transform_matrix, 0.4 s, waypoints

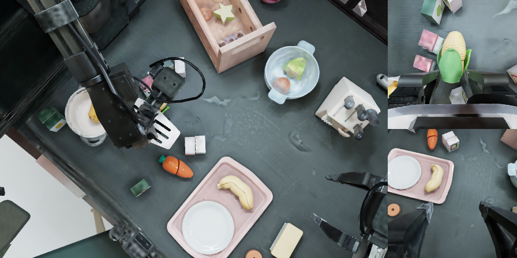R -4 -175 189, -18 69 -70, 97 26 1, 63. L -90 181 40, 25 20 -95, 12 -98 -17, 38. Camera -107 17 731, 9 9 -99, 66 -75 -1
right matrix: -0.185 0.966 -0.178 -0.004 0.676 0.257 0.691 -0.175 0.713 0.008 -0.701 0.189; gripper: 0.063
left matrix: 0.962 0.120 0.247 -0.090 0.071 -0.977 0.200 0.181 0.266 -0.175 -0.948 0.040; gripper: 0.038

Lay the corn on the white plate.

right matrix: -0.183 0.967 -0.176 -0.003 0.676 0.254 0.692 -0.174 0.714 0.008 -0.700 0.189
left matrix: 0.957 -0.131 0.258 -0.111 -0.149 -0.988 0.049 0.126 0.248 -0.085 -0.965 0.099; gripper: 0.000
